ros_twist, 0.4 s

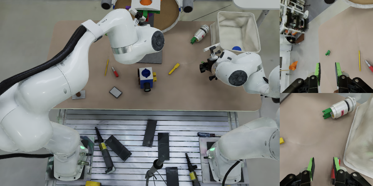R 438 -312 91, 70 12 -71, 35 -92 19, 40. L 437 169 309, 56 57 -60, -5 -70 -71, 32. Camera -245 18 1165, 42 2 -91, 2 -100 -1

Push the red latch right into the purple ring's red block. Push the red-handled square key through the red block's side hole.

right_twist: {linear: {x: -0.064, y: -0.093, z: -0.069}, angular: {x: 0.28, y: 0.22, z: -0.29}}
right_gripper: {position: 0.041}
left_twist: {linear: {x: -0.034, y: 0.029, z: -0.033}, angular: {x: 0.08, y: -0.33, z: 0.31}}
left_gripper: {position: 0.032}
